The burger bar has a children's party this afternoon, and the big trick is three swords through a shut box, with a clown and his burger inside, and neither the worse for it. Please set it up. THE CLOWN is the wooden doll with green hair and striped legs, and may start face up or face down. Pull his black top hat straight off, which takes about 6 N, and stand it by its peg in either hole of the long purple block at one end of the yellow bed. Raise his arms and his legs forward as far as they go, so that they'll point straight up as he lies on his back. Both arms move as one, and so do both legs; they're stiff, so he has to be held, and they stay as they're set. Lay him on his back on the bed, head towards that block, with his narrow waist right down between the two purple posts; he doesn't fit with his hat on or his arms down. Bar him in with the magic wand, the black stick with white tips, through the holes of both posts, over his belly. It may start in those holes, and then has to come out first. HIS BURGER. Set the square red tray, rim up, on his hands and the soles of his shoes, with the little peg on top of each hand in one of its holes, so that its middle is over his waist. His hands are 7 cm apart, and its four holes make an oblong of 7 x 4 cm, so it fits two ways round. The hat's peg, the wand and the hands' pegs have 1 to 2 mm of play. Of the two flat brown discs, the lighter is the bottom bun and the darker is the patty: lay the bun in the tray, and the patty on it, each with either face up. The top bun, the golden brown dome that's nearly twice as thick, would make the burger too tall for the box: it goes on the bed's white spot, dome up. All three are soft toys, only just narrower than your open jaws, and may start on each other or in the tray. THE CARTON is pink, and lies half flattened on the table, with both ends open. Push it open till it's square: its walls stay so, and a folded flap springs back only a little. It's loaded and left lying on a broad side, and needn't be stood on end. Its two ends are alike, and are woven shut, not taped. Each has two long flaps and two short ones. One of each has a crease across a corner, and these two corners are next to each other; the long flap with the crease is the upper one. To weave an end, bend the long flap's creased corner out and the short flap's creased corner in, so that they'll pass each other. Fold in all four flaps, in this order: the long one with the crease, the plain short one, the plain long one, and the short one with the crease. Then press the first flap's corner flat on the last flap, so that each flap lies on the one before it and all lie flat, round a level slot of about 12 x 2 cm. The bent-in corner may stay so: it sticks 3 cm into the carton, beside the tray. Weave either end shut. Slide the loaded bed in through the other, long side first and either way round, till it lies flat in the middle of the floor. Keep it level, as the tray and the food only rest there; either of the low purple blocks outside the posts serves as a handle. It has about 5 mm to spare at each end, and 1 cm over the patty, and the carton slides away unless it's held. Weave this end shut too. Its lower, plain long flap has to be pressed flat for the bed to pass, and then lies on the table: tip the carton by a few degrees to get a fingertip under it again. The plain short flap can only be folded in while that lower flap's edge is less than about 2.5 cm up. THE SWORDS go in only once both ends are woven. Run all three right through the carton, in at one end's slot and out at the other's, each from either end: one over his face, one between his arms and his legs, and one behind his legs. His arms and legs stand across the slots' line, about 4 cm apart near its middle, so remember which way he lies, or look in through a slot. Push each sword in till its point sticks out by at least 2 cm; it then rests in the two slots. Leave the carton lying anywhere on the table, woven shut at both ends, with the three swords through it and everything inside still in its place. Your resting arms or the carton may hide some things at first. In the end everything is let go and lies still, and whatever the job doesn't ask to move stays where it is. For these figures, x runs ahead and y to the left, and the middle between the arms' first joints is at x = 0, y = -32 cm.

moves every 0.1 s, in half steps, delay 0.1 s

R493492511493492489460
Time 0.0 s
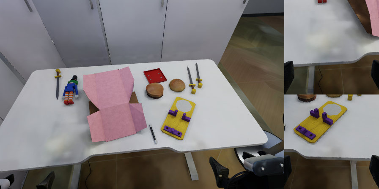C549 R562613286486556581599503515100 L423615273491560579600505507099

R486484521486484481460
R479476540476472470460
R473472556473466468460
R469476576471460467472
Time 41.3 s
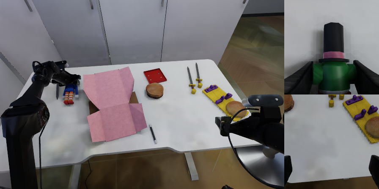C549 R570601310498571571600500502099 L402649399504587549599489513049

hold
hold
R477494514495500512495 L500476496
R453488528492500525495 L499452492
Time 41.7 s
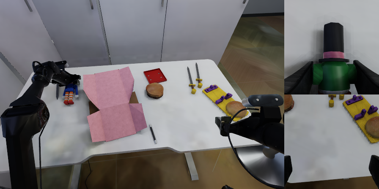C549 R569600310497571571600501503097 L402649399504587549599489513049

R426480548484504543492 L499426486
R412476563482506551492 L497402486
R400474572479508558492 L503388490508504501490
R395476575477508560492 L509384493512506503490
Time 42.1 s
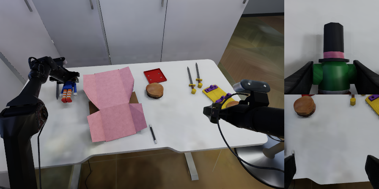C549 R555596318478574563596528502086 L403639397505587549599488511049

R389474577477506562492 L532374497522516506490
R385472577476504564492 L554364499532524507490
R383472576476504564492 L581356497539534509490
R383472576476504564492 L597354494545538510490
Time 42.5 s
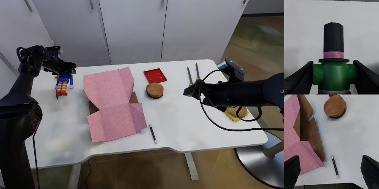C549 R537592330453571553581558494074 L408620395507581558600491500049

R383472576474504564492 L617368488539544511490
R383468576476504564492 L628380481535548513490
R389470573477504562492 L639400472527552514490
R396474567477504558492 L644414462521556516490
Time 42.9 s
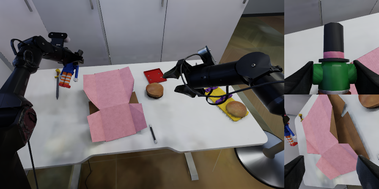C549 R518587342431557545556581483063 L428602392519570569596501473049

R417480555482504547492 L644422454519558516490
R434484545485504537492 L643430442515558515490
R462492527490502521493 L642430430517558515490
R481498516495502512500 L639430423517558515490
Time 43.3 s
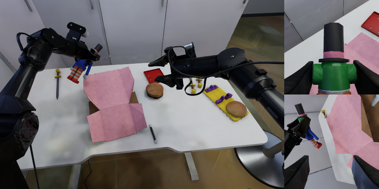C549 R507584348421545542538589476053 L449593386532567567585511448049

R491504509 L634432415519560514490
R494506505 L630436409519562514490
R496508506 L625460404523562512490
R496510506 L621488402525560510490
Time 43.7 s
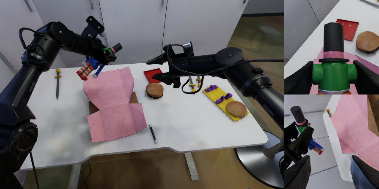C549 R506583349420542542534590475050 L473583371549564559558526423049

R498508504 L595526416526548506490
R498506502 L572550434526536502490
R498504500 L544548456522520500490
L523536470520512500490
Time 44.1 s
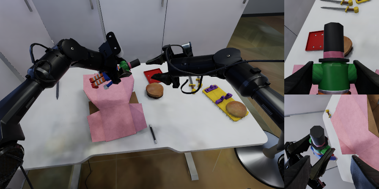C549 R506584350420542542534590474050 L486591358560562551538535414049

L511508487514504497490
L508488497510502497490
L506478501506500497490
L506478501504500496490
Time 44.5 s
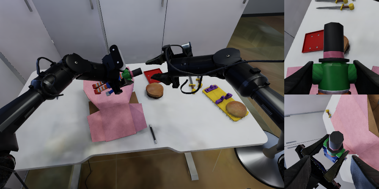C549 R505584350420542542534590474050 L487596355561560552534540415049

L506480501504500496490
L504480500504500496490
L504482502
L504484502
L502490502
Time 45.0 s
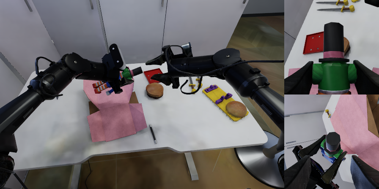C549 R505584350420543542534590474050 L487595355561559553534541415049

L502496500
hold
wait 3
R487508513
R474516524504500502500
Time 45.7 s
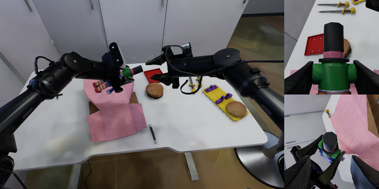C549 R505584350420543542534590474050 L487594355561558554535541416049

R467516529504500504500
R470510528506500504500
R474506524506500504500
R476502520506500502500
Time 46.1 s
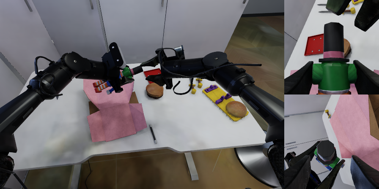C549 R500589354419541542533591474050 L487594355561558554535541416049

R478498518
R481494514
R483492513
R483492511
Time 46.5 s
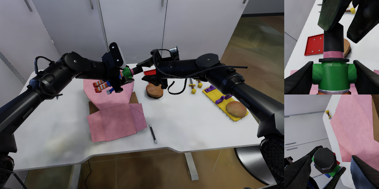C549 R497591356419541542533591475050 L487594355561558554535541416049

R485494511
R485494511
R487492509
R491490507
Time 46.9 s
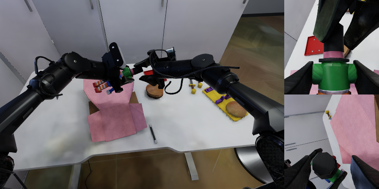C549 R494592357419541542533591475050 L487594355561558554535541416049

R496486504
R500486504
R500486504
R500486504
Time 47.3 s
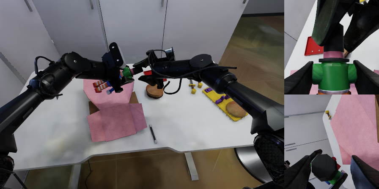C549 R494592358419541542533591475050 L487594355561558554535541416049

R500488502
R500494500
hold
R500498500500500500460
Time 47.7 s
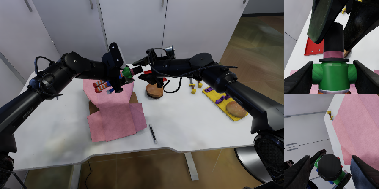C549 R494591358419540542533591476050 L487594355561558554535541416049

R500498500500500500460
R500498500500500502464
R500500500500500500477
R500500498500500500477
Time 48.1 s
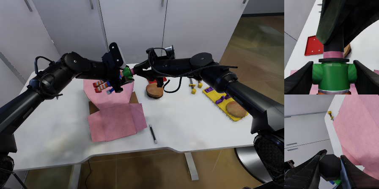C549 R494590358419540543532592476024 L487594355561558554535541416049

R500502498500500500477
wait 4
R508500501
R514498503
R516496501
R522494504
R530492507
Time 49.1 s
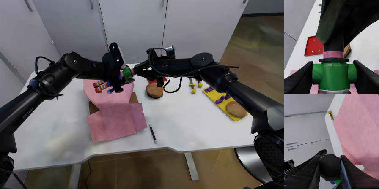C549 R494591358418540542532592476024 L488594355562558553534541416049

R533488509
R531488511 L496500502
R533488513 L492500503
R533486515 L492500505
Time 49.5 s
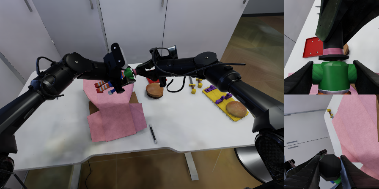C549 R497590358418540541532592475024 L488594355562558553534541415049

R527488510 L496500502
R522486506
R520486502
R516488499
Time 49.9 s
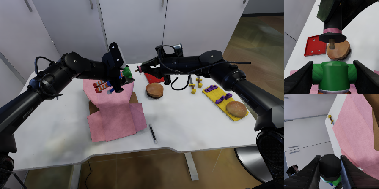C549 R502589361419539544531592475024 L488594355562558554535541416049

R510490497
R504492496
R502492496
R502492496
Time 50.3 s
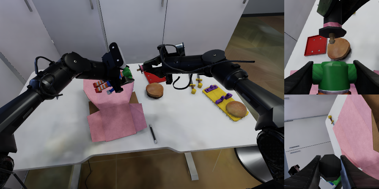C549 R503589361419539544531592475024 L487594355562558554535541416049

R502492496
R502494496
R502496498
hold
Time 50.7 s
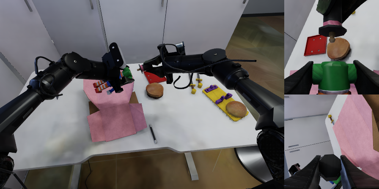C549 R503588361419539543532592476024 L488594355562558553535541416049

hold
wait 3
R517520511499504492490
R534540523500508482490
R561566541501514468490
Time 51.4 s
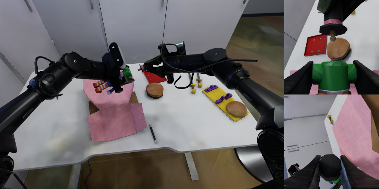C549 R505590361421542544535591477024 L488594355562558553535541416049

R582588555499518460490
R605606565500522452490
R620612570501524446490
R631610567503524442490
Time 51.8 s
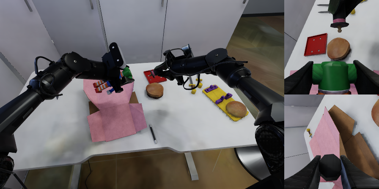C549 R517601367434557549552582475024 L488594355562558553535541416049

R637604564503524442490
R646594559505520442490
R650590555505518440490
R654582549505514438490
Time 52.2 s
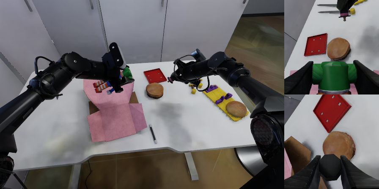C549 R539616376461573556573562470024 L488594355562558553535541416049

R657574545505512438490
R661566542505508436490
R661558540508506434490
R649548537507500438490
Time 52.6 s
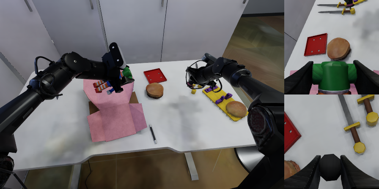C549 R564628382491581558588533467024 L488594355562558553535541416049

R636540534507498442490
R604532525504496454490
R581524521505494464490
R543516516504496480490
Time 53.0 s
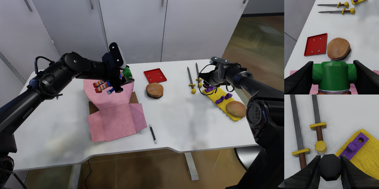C549 R587634386516579560595503470024 L488594355562558553535541416049

R519512512503498490490
R503512508
R499510508
R497510508
